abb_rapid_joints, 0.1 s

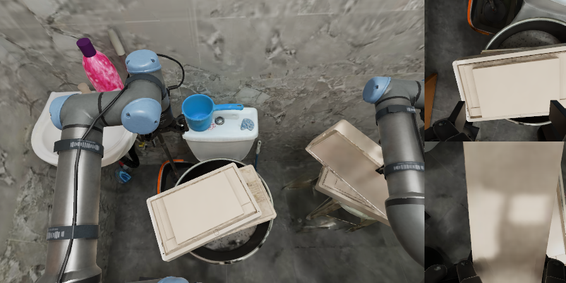R joints -97 -120 -58 -269 -89 123, 500 -511 880, 5 -2 -100, 76 -65 5, 58. L joints -81 -94 -75 -108 91 -11, 496 256 993, -13 -1 -99, 34 -94 -4, 88. Camera 146 58 1649, 48 7 -87, 7 -100 -4
T_ROB_R: MoveAbsJ [-97.2,-120.4,-57.8,-268.6,-89.1,122.5], vmax, fine, tool0;
T_ROB_R: g_MoveTo 58.1;
T_ROB_L: MoveAbsJ [-80.7,-94.5,-74.9,-108.2,91.1,-11.4], vmax, fine, tool0;
T_ROB_L: g_MoveTo 87.6;

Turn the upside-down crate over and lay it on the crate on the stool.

T_ROB_R: MoveAbsJ [-97.8,-106.6,-81.3,-242.6,-81.3,113.1], vmax, fine, tool0;
T_ROB_R: g_MoveTo 18.7;
